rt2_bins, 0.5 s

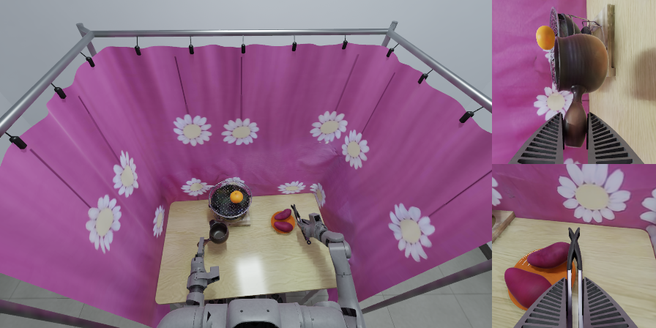R 542 -323 94, 67 23 -71, 29 -96 -4, 23. L 383 234 178, 96 6 -27, -27 1 -96, 35. Camera -65 32 1307, 66 -2 -75, -1 -100 2

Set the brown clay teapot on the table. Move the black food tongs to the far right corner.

0 172 92 82 116 148 98 255 129 112 63 127 132 137 255
